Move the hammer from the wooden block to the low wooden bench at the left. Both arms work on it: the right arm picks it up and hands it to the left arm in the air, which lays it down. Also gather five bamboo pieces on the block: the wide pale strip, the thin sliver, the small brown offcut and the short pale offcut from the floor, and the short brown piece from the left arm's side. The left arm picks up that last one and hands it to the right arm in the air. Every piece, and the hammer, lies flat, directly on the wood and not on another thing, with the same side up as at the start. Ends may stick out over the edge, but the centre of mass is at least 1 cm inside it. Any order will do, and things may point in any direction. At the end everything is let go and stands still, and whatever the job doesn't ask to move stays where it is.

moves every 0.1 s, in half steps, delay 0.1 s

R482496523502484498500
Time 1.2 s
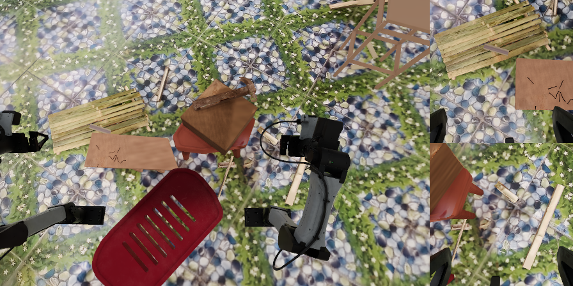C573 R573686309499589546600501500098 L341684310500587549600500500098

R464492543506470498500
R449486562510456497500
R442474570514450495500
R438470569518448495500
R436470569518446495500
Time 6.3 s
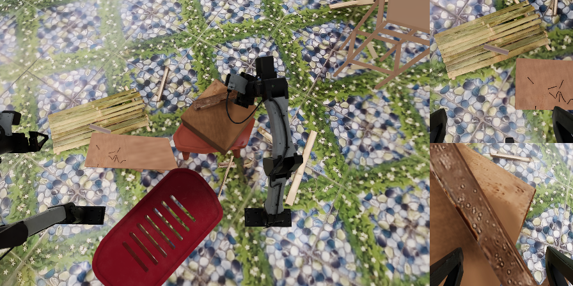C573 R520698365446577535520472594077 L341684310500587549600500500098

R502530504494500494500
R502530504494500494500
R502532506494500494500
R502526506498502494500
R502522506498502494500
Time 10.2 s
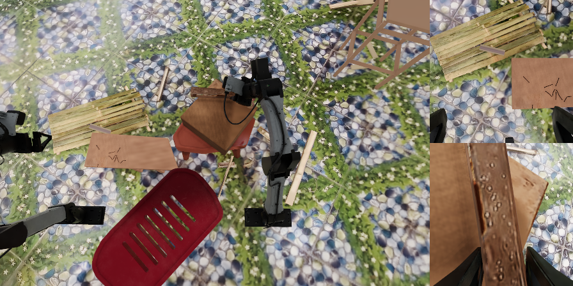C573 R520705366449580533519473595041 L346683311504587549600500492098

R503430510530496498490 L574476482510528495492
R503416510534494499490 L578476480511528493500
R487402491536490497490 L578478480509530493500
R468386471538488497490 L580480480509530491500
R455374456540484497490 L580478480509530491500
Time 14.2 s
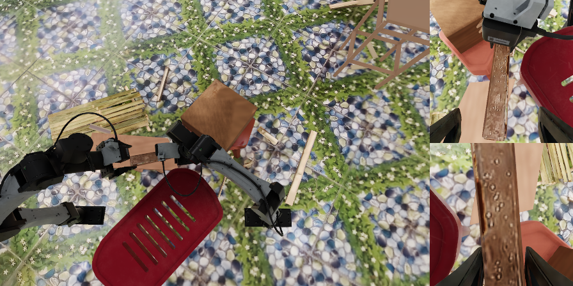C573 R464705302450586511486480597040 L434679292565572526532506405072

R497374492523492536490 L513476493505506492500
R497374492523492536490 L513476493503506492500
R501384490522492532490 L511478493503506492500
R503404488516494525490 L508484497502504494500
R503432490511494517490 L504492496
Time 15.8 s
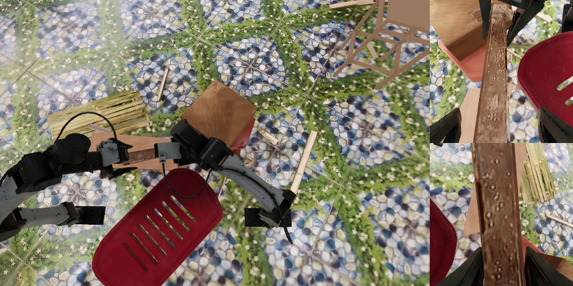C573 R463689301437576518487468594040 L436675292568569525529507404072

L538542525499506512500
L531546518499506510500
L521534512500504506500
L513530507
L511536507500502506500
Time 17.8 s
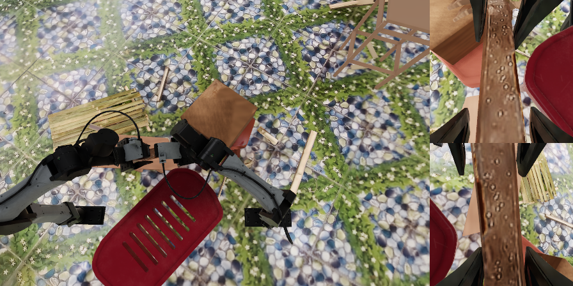C573 R463689301437576518487468594039 L445689297565573522524508403056

L496504500
L496504500
hold
hold
L498502500500500500460
L498502500500498500460
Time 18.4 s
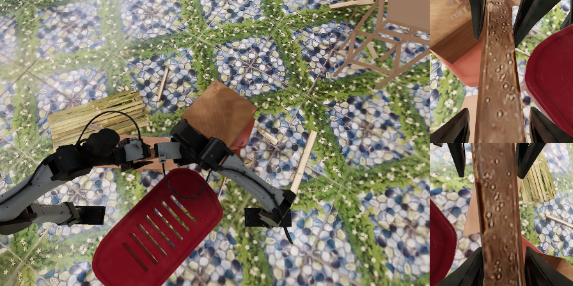C573 R463689301438576518487467594040 L445689297564574522524508403039

L498500498500500500461
L498500498500500500461
L498500498500500500461
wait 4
R500500498498500500517
R500500498498500500517
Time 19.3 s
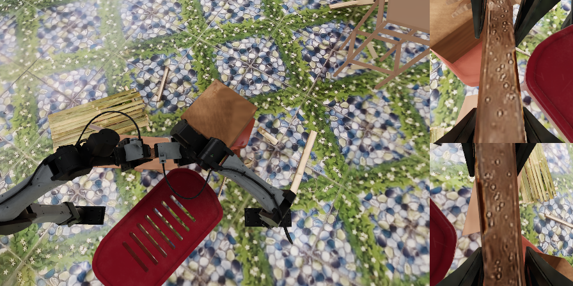C573 R463689301437576518487467594040 L445689297564573522524508403040

R500500498498500500515
R506536498493502489500 L513464509507500489490
R500568506489504481500 L521434510512502479490
R499572508489504481500 L518432503510502479490
R514542505489504481500 L512438499507502483490
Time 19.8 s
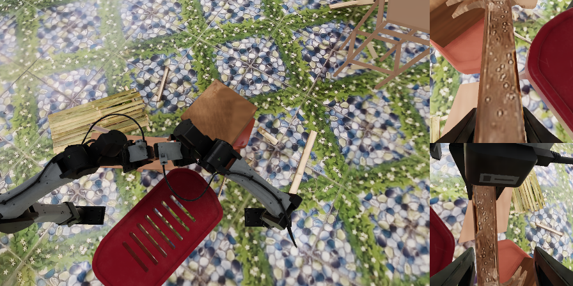C573 R463682300432571519488463592055 L443696297558579520525507403040

R530500500491504485500 L508448499505502484490
R530454500 L504462496505502488490
R544428501502514502500 L498476494502502494490
R561440495496522498500 L496484496
R552458496496522498500 L498490498
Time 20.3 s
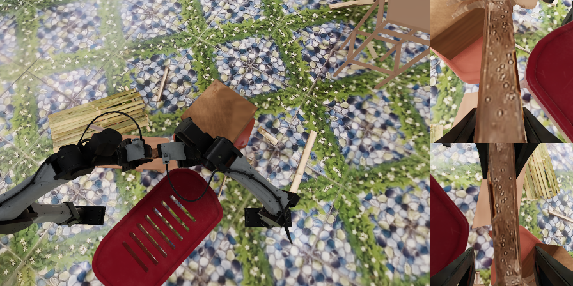C573 R471681297442580514488475596055 L445690298563575522524508403040

R556470496494530498500 L474510496500486496490
R571480492490538495500 L452526496500474494490
R581490488487544493500 L426550492498460496490
R581502486485546491500 L414574495494452500490
R563508493489538491500 L431582505492456505490
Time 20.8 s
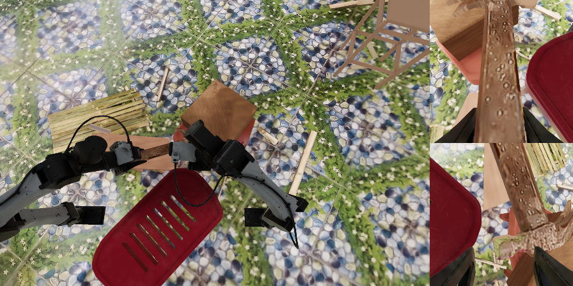C573 R483680293450585517506485599055 L437688294568566532536508407040

R557516494489536491500 L435592507492456505490
R559522495489538491500 L433598507494454504490
R559522493489536491500 L430594502496456504490
R557522492491536493500 L428594498496456506490
R555526492490536495500 L432596499498458504490
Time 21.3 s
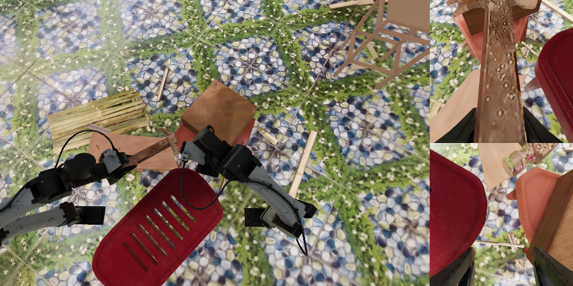C573 R492686291459590516525494597055 L425698292563564544554504416040

R555530490492536495500 L428604496496458504490
R540518497496528498500 L442592503495464508490
R540522497498530500500 L446598504495464510490
R542532497498532502500 L448604502497466510490
R551540492496536500500 L440616493497466510490
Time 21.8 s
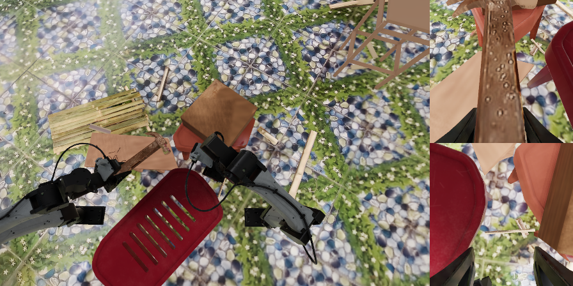C573 R500694288465592516542500591055 L417709287561561551565499424040

R543526495498528500500 L446602502499468512490
R543530493500530504494 L451602506499468514490
R545540494502532506494 L453606508501468514490
R553550486500538504500 L448620504499468514490
R539532493500530502500 L449604508499472518490
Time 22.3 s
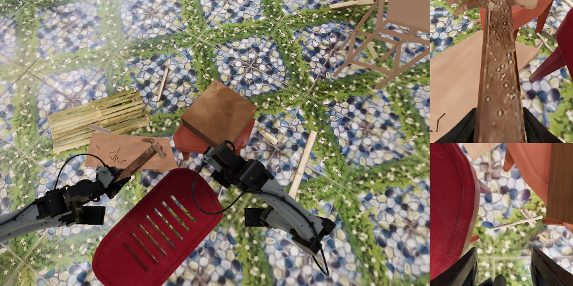C573 R507702285466592518556504583050 L413721283558561554570495429040

R541538495500532506500 L455598514501474518490
R543552495501534508500 L462590521505476516490
R549558488501536508500 L464592521505478518490
R547560490501538510500 L458600519502480524490
R545566494501540510500 L459600517502482526490
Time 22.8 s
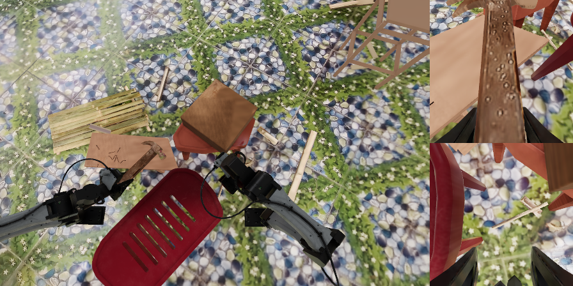C573 R514713281465591523570509571050 L412731282558560556573492433040

R545568494501540508500 L459592517502482524490
R542572497499540508494 L459576517504482522490
R540574501501540510494 L457566517504482522490
R540574503499540508500 L457558517504482524490
R538578505498542506500 L457556517504482524490
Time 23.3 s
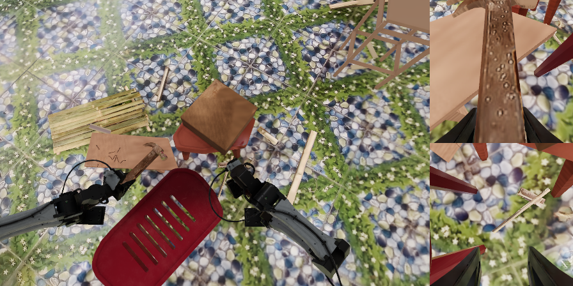C573 R521730278464588530584516551044 L412737282557561556574492433040

R533580509498542506500 L459554515504482522490
R533578509496542506500 L459554515504482522490
R531578512496542504500 L461546515502484520490
R527580516496544504500 L469526516505486514490
R525572514496540502500 L481506515506490506490
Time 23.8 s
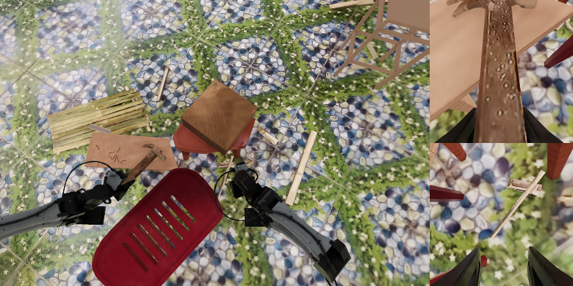C573 R524745280466587536592524530044 L409743283550565557577498436040

R525576516494544500500 L485506513506492504514
R518582522492548499500 L489504507504494504513
R519572518492542497500 L494502506502498502511
R517574517492544495500 L491518493493502508500
R506572525498546496500 L495520488491506507500
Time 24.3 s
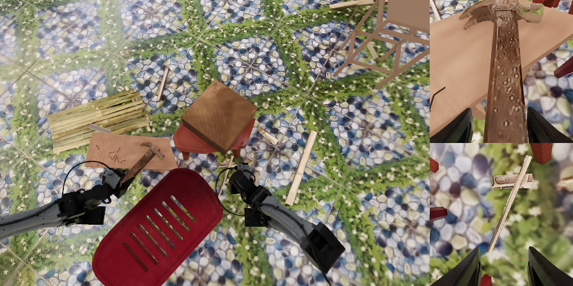C573 R525761283473589538596527504044 L408741285547561564580501440051

R506560521498540494500 L499516488492506505500
R503562516501542492500 L497488484494506504500
R490552527506542494500 L497462484496504502500
R488550529509542493500 L503438488
R492522529510532497500 L507432492503500490500
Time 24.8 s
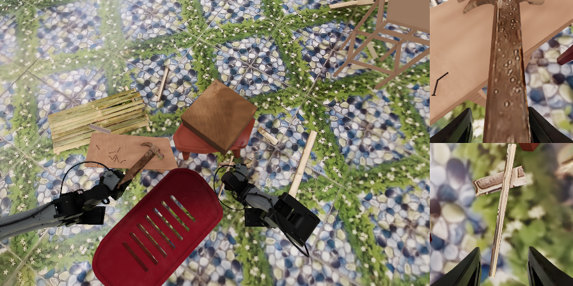C573 R523776285487591538596522481044 L405739283544567560579503439051

R492496529514520501500 L505442492503500492500
R496488524512512501500 L502452494
R494488520510506499500 L504458496
R494488520510504499500 L504464496
R495490518510502499500 L504468496
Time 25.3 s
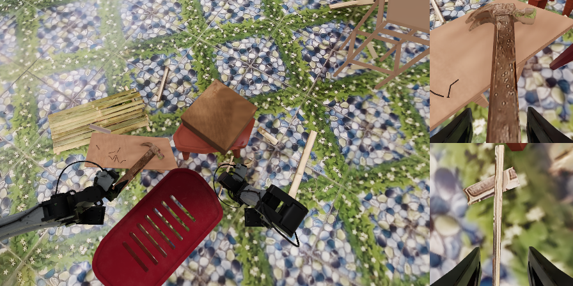C573 R523777287489590542594523474044 L404732282545566560579502439051

R497492514508502499500 L504468496
R497496508 L504468496
R498498506 L504468496
L504474498
L504480498
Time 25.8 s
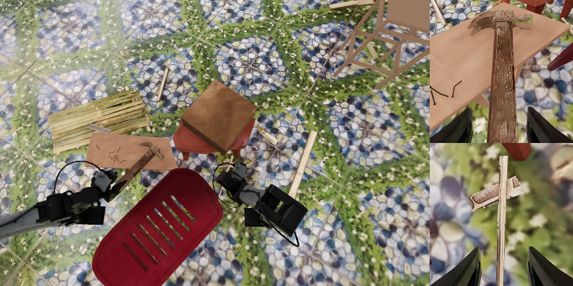C573 R522776289491589545594523474044 L404728281546565560579502439051

L504486498
L504486498
L504486500
L504486500
L504490500
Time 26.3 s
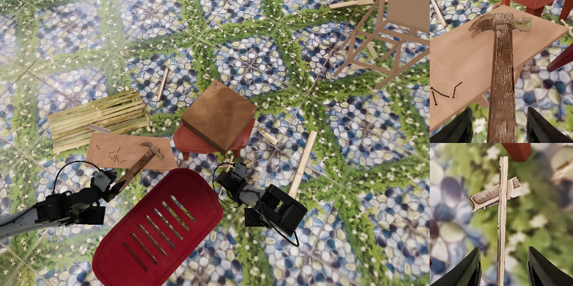C573 R522776289490589545594523474044 L404727281546565561579501439051

L502494500
hold
hold
hold
hold
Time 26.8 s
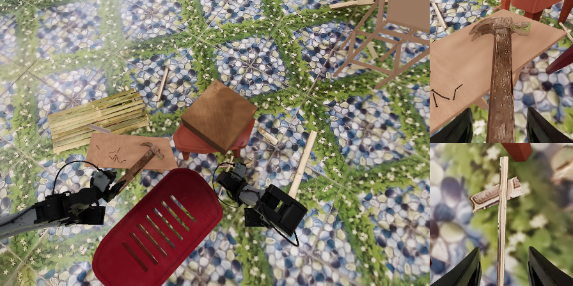C573 R522776289490589545594523474044 L405726281546564561579501439051

hold
R489526509502502498500
R481552517506506496500
R483564517507510492500
R497558514505512492500
R501546516504510494500
R505538512504508496500
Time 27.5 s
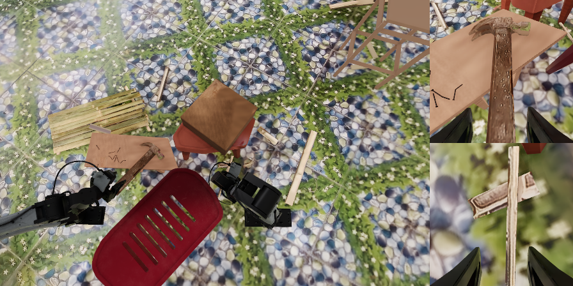C573 R517787293492587548593524472044 L405726281546564561579501439051

R507532509504506494500
R509522507502506494500
R510518505502506496500
R508516507
R510518505
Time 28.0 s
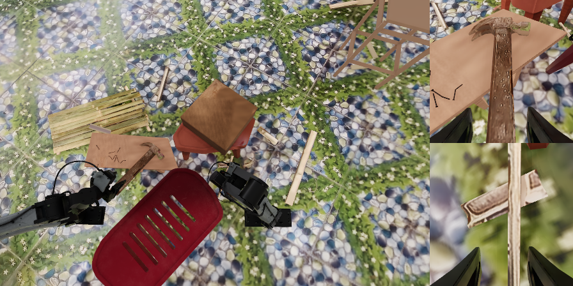C573 R516792294494586550593524470044 L405726281546564561579501439051

R512518503
R510518503
R512516503
R512510501
R512504501
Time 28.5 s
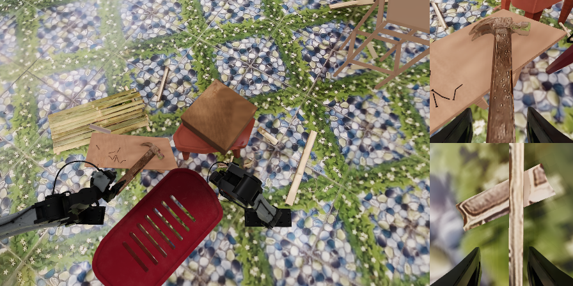C573 R516795295494586550593524470044 L405726281546564561579501439052

R512502501
R512502501
R514502501500502496484
R512502501500502496484
R512502499500502496492
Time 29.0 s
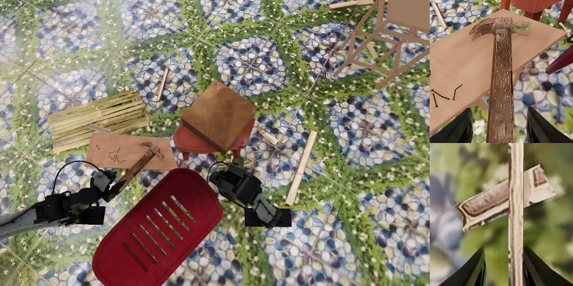C573 R516795295494586550592524470032 L405726281546564561579501439052

R510502499
R508502497
R506502496
R506502496498500498472
R504502496498500500472
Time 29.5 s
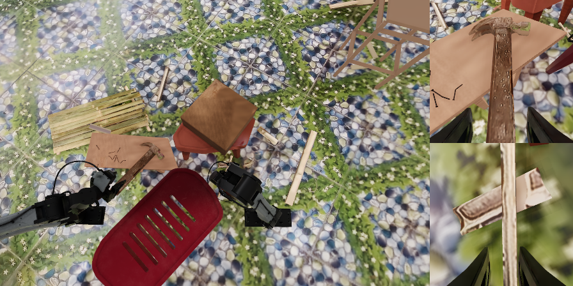C573 R517795295495586551592523470011 L405726281546564561579501439052

R504502496498500500489
R504502494498500500489
R502502496498500500489
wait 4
R504474494498498502490
R507448491496498504490
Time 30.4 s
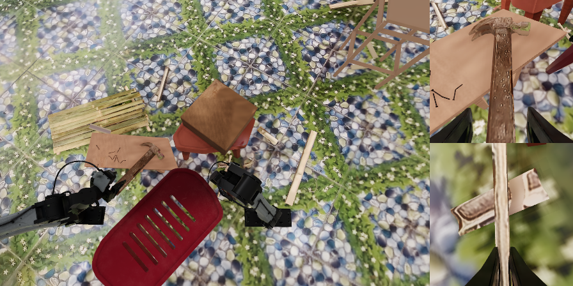C573 R518795295496586550593522469012 L405726281546564561579501439052

R527424482494502506490
R538412481495506508490
R550430480496510504490
R552450482496512500490
R553462484496512498490
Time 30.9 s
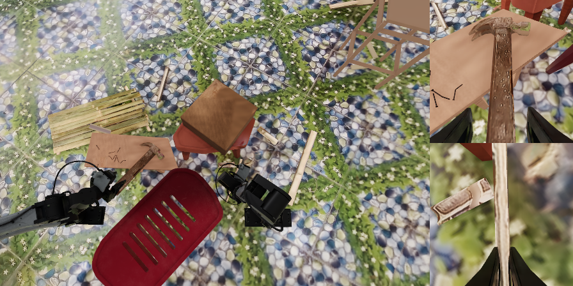C573 R532783287505591542592512462012 L405726281546564561579501439052

R537470491500510500490
R542442503502506498490
R557414511503504492490
R544378532512494497490
R520362550518482499490
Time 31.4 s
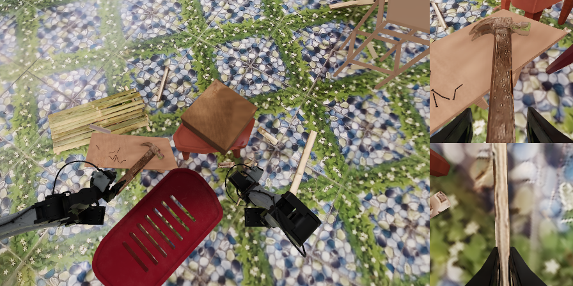C573 R548772283517592535588502453012 L405726281546564561579501439052

R499348564522472502490
R490338569524468504490
R489336559522464504490
R488334551522462502490
R484334545522460502490
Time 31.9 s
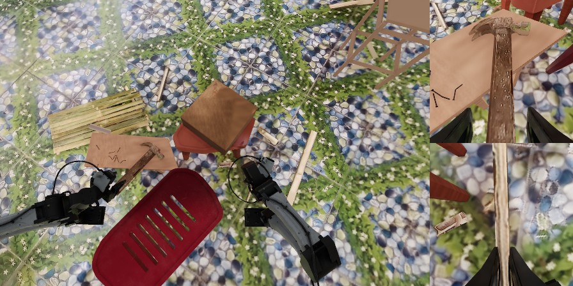C573 R552743291513589544593504465012 L405726281546564561579501439052

R485332541522458504490
R479332540522456504490
R473332542520452502490
R460338549518446501490
R450344554514442501490
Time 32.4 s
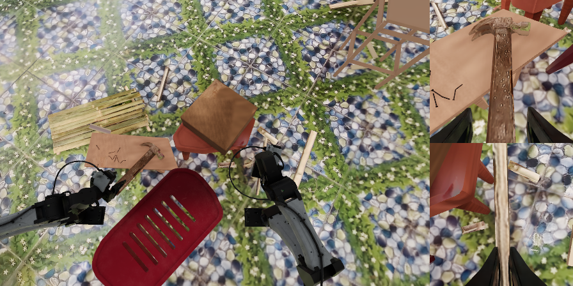C573 R550711298501584554599507486012 L405726281546564561579501439052

R435370561508436501490
R425386564506434500490
R421412562504436502490
R419432558502440502490
R432442543504450504490
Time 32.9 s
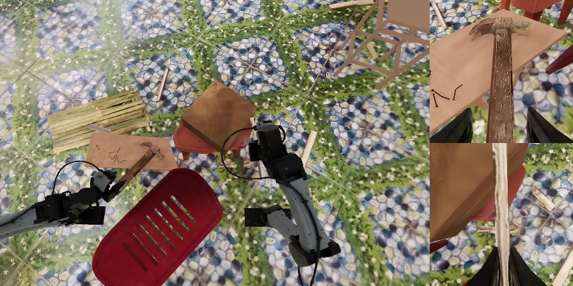C573 R539695312486587548598505520012 L405726281546564561579501439052

R430452545504452506490
R426458546504450506490
R430462543503454508490
R426470542501452508490
R422472546503450508490
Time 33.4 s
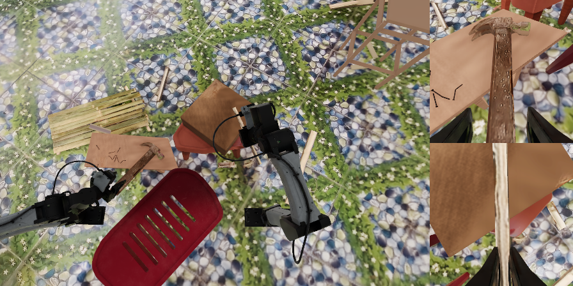C573 R529693322475589538590507542012 L405726281546564561579501439052

R426474542503456508490
R423486538503454508490
R421486536503452510490
R423488536505454512490
R442484521505464510490
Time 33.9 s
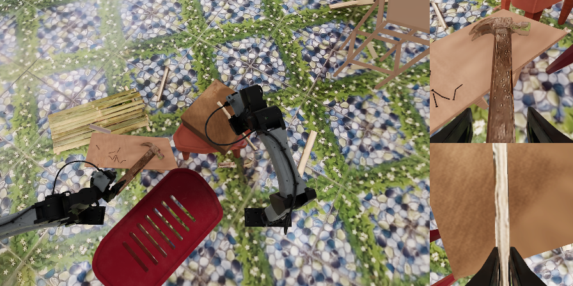C573 R518695332467590527578511561012 L405726281546564561579501439052

R447484514507468511490
R449480512509470513490
R449482514507472513490
R453486512505474510490
R455486508505476510490
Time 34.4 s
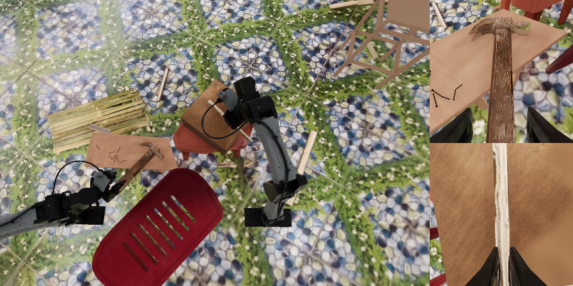C573 R513698336462590521570513570012 L405726281546564561579501439052

R457482507507478511490
R459480505507480511490
R461480505507482511490
R461482505505482510490
R464482503505484508490
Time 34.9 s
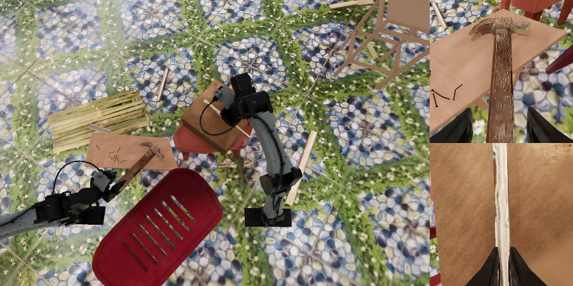C573 R510699339460590518565514574012 L405726281546564561579501439052

R468480499507486509490
R470478496507488509490
R474476496507488509490
R474476496507490509490
R474476496507490511490
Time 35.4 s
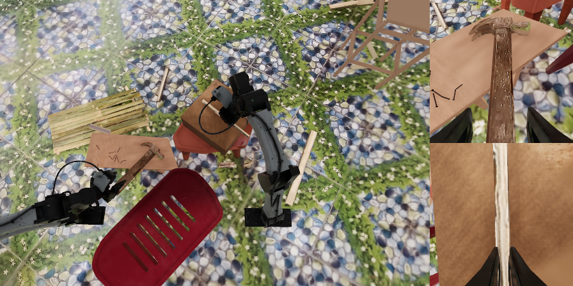C573 R509699339459589517563514576012 L405726281546564561579501439052

R478482494505492508490
R486484499504494506490
R494486500
R498492500
R502506498
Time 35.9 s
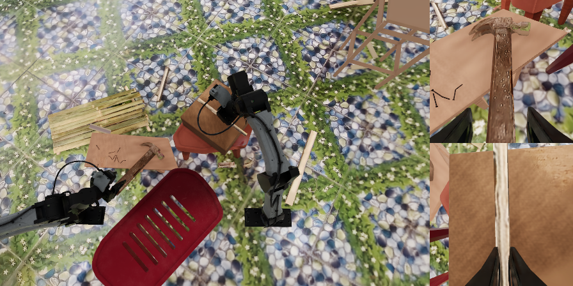C573 R506696339454587518559514579012 L405726281546564561579501439052

R502506498
R502506498
R502506500
R502506500
R502504502
